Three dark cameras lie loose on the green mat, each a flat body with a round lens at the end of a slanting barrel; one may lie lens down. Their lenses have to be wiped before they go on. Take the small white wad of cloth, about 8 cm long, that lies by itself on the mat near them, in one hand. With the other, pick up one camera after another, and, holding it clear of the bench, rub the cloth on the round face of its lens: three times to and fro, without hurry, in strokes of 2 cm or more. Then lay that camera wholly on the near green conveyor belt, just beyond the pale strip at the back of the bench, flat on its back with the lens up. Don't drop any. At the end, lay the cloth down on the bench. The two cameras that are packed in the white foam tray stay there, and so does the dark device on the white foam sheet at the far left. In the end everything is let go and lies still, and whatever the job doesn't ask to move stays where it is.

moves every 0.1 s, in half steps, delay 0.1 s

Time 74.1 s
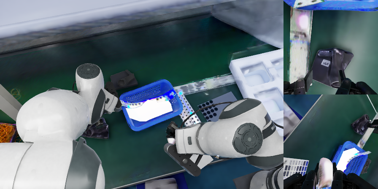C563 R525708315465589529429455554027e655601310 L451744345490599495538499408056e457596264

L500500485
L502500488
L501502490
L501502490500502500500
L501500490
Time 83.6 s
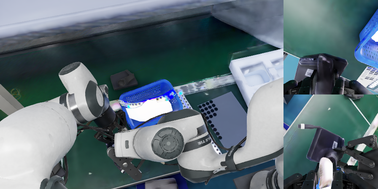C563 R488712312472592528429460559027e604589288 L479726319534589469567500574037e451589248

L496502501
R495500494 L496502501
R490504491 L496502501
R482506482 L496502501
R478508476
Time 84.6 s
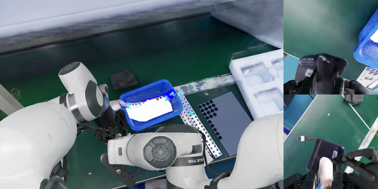C563 R483713308471592528430460559027e597589271 L479726320534589470567500575037e451589248

R523504526
R530504530 L499498496
R535506536 L496500493
R533508535e510498503 L493502488
R529506528504502495490 L494500486
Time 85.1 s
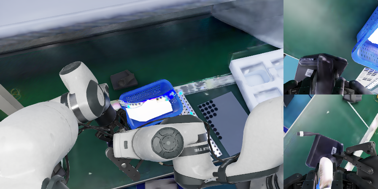C563 R486712312470592526430460559027e601588277 L479727321533590471566500575037e452589248

R513504504 L498494493
R498502487 L497494497
R487506475
R477508466 L501498504
R476504463 L506496508
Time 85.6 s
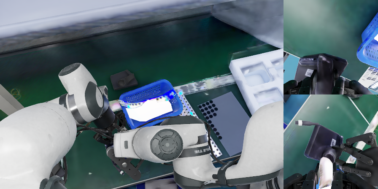C563 R486712312471591529430460558027e600589275 L478727319533589469567501574037e451589248

R483504466 L507498504
R496502480 L509498505
R508500500 L506500502
R518502524 L497506497
R523504522 L497504497
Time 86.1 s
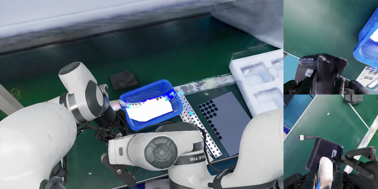C563 R484712309471591528429460558027e599589274 L479726320534589470567500575037e451589248

R525504527 L496502499
R530506526
R527504527e498498437
R519504519e484498382
R502510492e469498384
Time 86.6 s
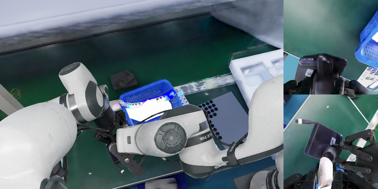C563 R489711315470591528430460559027e605588288 L479726319533589469567501574037e451589248

R494518486e465502429
R485518481e479506514
R482518482e483510547
R478510470e492512575 L507494504
R478504468e499510584 L510490507
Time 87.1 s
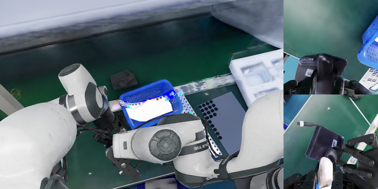C563 R486713312472592528429460558027e600589280 L477727319532589469567501574037e451589248

R477504466e496512587 L511492505
R489504482e504508581 L511492504
R505502504e514504577 L506496500
R517498520e522500563 L499502496
R521498525e526498546 L497504497
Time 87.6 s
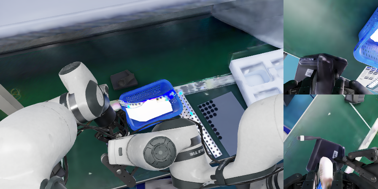C563 R484714308471592528429460559027e598589280 L479726320534589470567500575037e451589248

R527500534e524496532 L495504496
R532506539e516496515 L492506491
R531506537e509498499 L490508486
R529506534 L488508484
R520506523502504494490 L489506482
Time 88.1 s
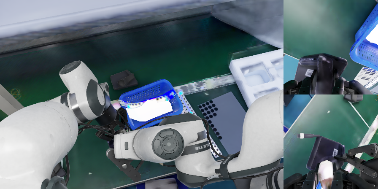C563 R486713311469591526429459558027e600589281 L480725322534590472565499576037e452589248

R512506514502504494490e507502538 L487506479
R505506506502504494490 L487506479
R498506501e503506566 L486506483
R496506501e502508574 L489504488
R496504501e506508581 L492502491
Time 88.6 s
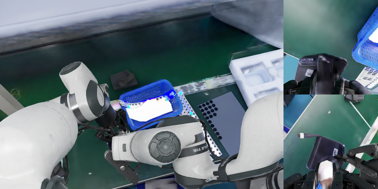C563 R485714310471592527430460559027e599589281 L480726321534589471566500575037e452589248

R496504499e509508586 L496502493
R494504498e509510593 L499500496
R493504496e507510599
R492502493e508512603
R493504496e510512610
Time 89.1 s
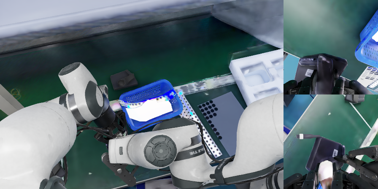C563 R483715308472592527429461559027e598589280 L479726319534589469567500574037e451589248

R496502499e514512611 L499502504
R497504503e516510612 L499502504
R497504503e520510613
R497506503e520510611
R500500500
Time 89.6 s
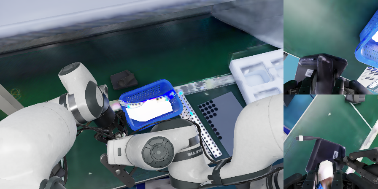C563 R483716308472592527429461559027e596590280 L479726319533589470567500574037e451589248

R500500500
hold
hold
hold
hold
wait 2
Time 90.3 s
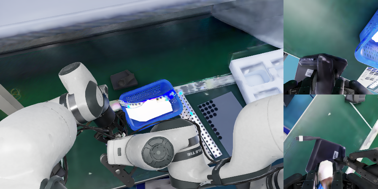C563 R483716308472592527430461559027e597590280 L479726320533589470567500574037e451589248

R510476495
R517454491
R534448504
R544462522499498496490
R527486521
R507494504
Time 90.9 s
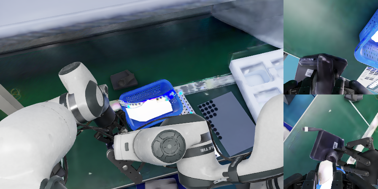C563 R489707310473592528429461559027e606587281 L479726320533589470567500574037e451589248

R498502493
hold
hold
hold
R515522505498502493490 L473502494
R534546506496502486490 L443502487
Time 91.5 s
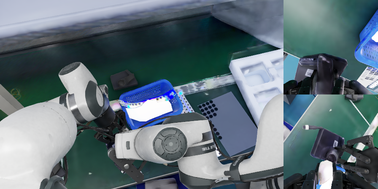C563 R490707310474593527429462559027e607587281 L478726319533589470567500574037e451589248

R540558506495502484490 L426500483
R536554505494500486490 L434498484
R534554506494500486490 L452500487
R534556504494502486490 L457502489
R532558504496502484490 L469498493500500500490
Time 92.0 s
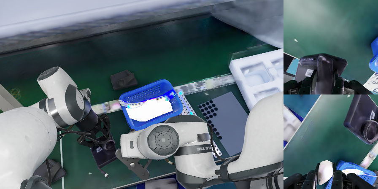C563 R500722312488596523425476562027e601589281 L463727316534589470566500575037e447588246

R532556504496500484490 L477498493
R530558505494500486490 L489498495
R525558506494502486490e447518467 L495500496
R522560505494502486490e440524458
R521564500495502484490e433530452
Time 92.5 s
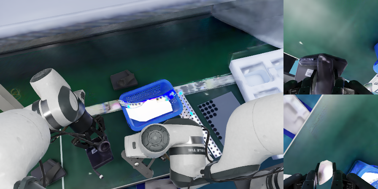C563 R509737313502598519423489563026e590592280 L460727315534589470566500575037e446588245

R515564505496502484490
R510552507498500487490
R508540502498500493490
R505538497
R502534499
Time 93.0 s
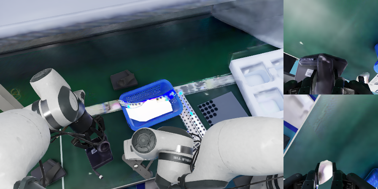C563 R513751314513598517423499564026e577599272 L459727315534589470566500575037e446588245

R502530501e473520479
R500522500e478518476
R496516499
R498506499
hold
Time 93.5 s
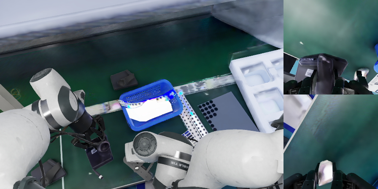C563 R513757314513598517423499564026e572603269 L459727315534589470566500575037e446588245

hold
hold
R499500498498500499538
R501500498498500499538
R500500500498500499537
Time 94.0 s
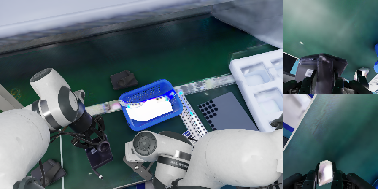C563 R513757314513598516423499564030e572603269 L459727315534589470566500575037e446588245

R500500500500500500529
R501500498500500500521
R501500498500500500512
hold
hold
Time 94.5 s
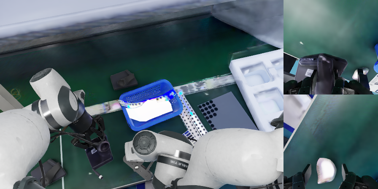C563 R513757314513598516423500564064e572602270 L459727315534589470566500575037e446588245

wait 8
R501484502492500506500
R501472502486500510500
R505468506484500512500
R504486501492500506500e515488505
R499494496494498505500e506496494
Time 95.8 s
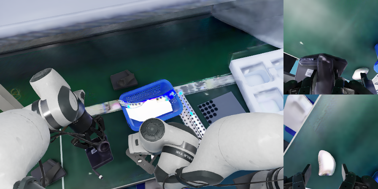C563 R514752315507599508424500565064e578598275 L459727315534589470566500575037e446588245

R495492494494498506500
R501486504494500506500
R504484507492500506500
R500486500492500506500
R500488500492500506500
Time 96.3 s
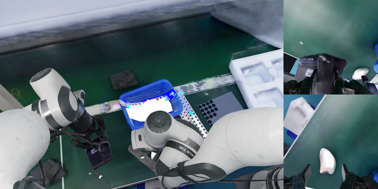C563 R514749314502600503423500564064e581596276 L459727315534589470566500575037e446588245

R502492501e507496496
Re501500490
R497502497
hold
R498500506
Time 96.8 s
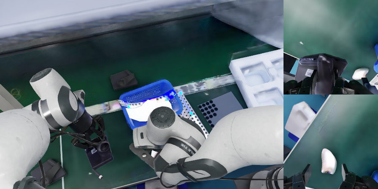C563 R514747314500600500423500564064e583595276 L459727315534589470566500575037e446588245

hold
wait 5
R498506499
R496512499
R496514499
R496514499
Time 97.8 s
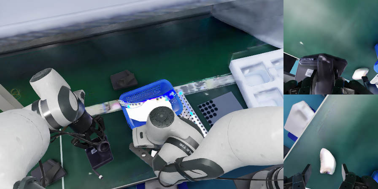C563 R513749314500600500423500564064e581596275 L459727315534589470566500575037e446588245

R496512499500498500500
R496512501
R496514501e482512484
R498514499e482512482
R498514499
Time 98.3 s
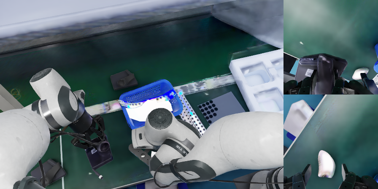C563 R513752314500600500423501564064e578598274 L459727315534589470566500575037e446588245

R498512499
R499512502
R498512499
R498514499
R498514499
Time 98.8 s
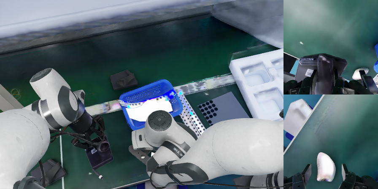C563 R513755314501600500423501564064e574601272 L459727315534589470566500575037e446588245

R498512499e486512483
R498512499e485512481
R497514497
R500512500
R501512504
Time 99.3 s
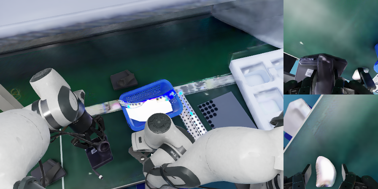C563 R513759314501600500423501564064e571603270 L459727315534589470566500575037e446588245

R498512499
R498512499
R498512499e487512481
R498510501e489512482
R498508499
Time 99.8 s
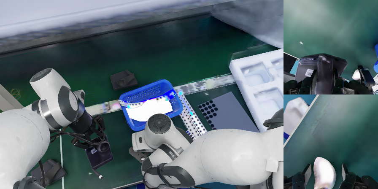C563 R513761314500600500423500564064e569605269 L459727315534589470566500575037e446588245

R500506500
R500500500
hold
hold
hold
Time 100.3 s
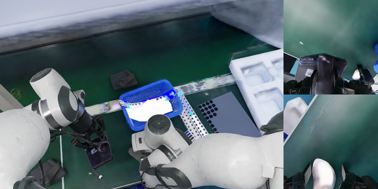C563 R513762314500600500423500564064e568606268 L459727315534589470566500575037e446588245

R501486498
R501472496
R503476497500498500460
R505490497500498500460
R505502504501500498460
R501500502502500501460
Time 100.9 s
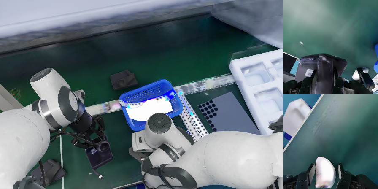C563 R513759314500600500422500563047e570604268 L459727315534589470566500575037e446588245

R500498500500500500460
R502498501500500500467
R502500499500500500471
R502500499500500500471
R502500499500500500471
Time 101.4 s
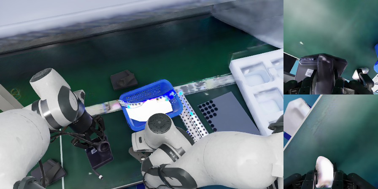C563 R513759314500600500422500563029e571604268 L459727315534589470566500575037e446588245

R500500500
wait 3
R498472499
R496446499
R491428495501500502490
R489434496503502503490
R474450496507502504490
R461456490508500507490
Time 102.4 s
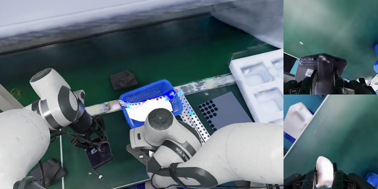C563 R509745314497600502423497563029e580597268 L459727315534589470566500575037e446588245

R451460489510500507490
R452462487510502507490e510498474
R455458484510502509490
R457456485510502509490
R463454484510502509490
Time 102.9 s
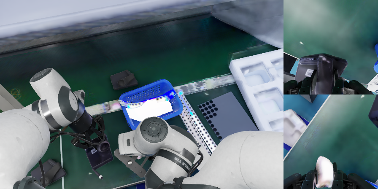C563 R497735310489599511424485563029e585595263 L459727315534589470566500575037e446588245

R463450484510500509490
R465448483510500509490
R465448483510502507490
R465448483510502507490
R465448483510502507490
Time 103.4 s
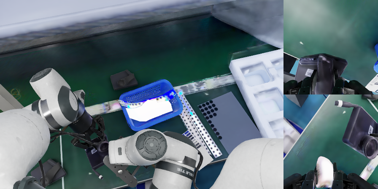C563 R487722305481596519426473561029e591593260 L459727315534589470566500575037e446588245

R462450486510502509490
R461452490510502509490
R476472497507502504490
R478480504506500502490
R470478508505500504490
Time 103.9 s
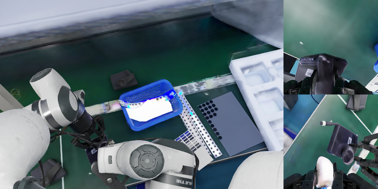C563 R479711301475593526429464560029e593594255 L459727315534589470566500575037e446588245

R463474505506500506490
R480488502e489510480
R486500506
R483504514
R480502517
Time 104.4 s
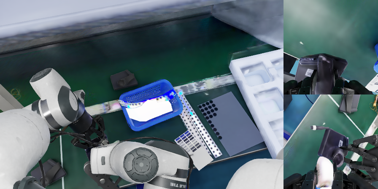C563 R473708302472591529430460558029e591595252 L459727315534589470566500575037e446588245

R484502512
R486502506
R487504509
R486504510
R489502507
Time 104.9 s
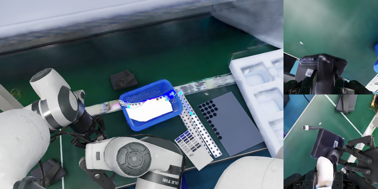C563 R470709305472591529430460558029e588597252 L459727315534589470566500575037e446588245

R493500504
hold
hold
hold
hold
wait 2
